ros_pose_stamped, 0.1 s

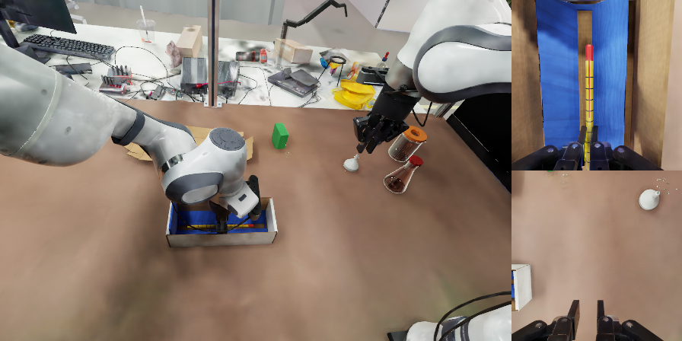R 425 -377 301, 0 0 -100, 1 -100 0, 22. L 358 -18 31, 0 1 -100, -100 1 0, 7. Camera 3 2 717, 63 -16 -76, -9 -99 13
right_pose: {position: {x: 0.4250, y: -0.3773, z: 0.3011}, orientation: {x: 1.000, y: 0.005, z: -0.001, w: 0.001}}
right_gripper: {position: 0.0216}
left_pose: {position: {x: 0.3583, y: -0.0177, z: 0.0313}, orientation: {x: -0.704, y: 0.710, z: 0.005, w: 0.002}}
left_gripper: {position: 0.0069}

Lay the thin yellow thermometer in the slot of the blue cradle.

right_pose: {position: {x: 0.4249, y: -0.3773, z: 0.3009}, orientation: {x: 1.000, y: 0.005, z: -0.001, w: 0.002}}
right_gripper: {position: 0.0219}
left_pose: {position: {x: 0.3638, y: -0.0292, z: 0.0237}, orientation: {x: -0.706, y: 0.708, z: -0.001, w: 0.001}}
left_gripper: {position: 0.0000}
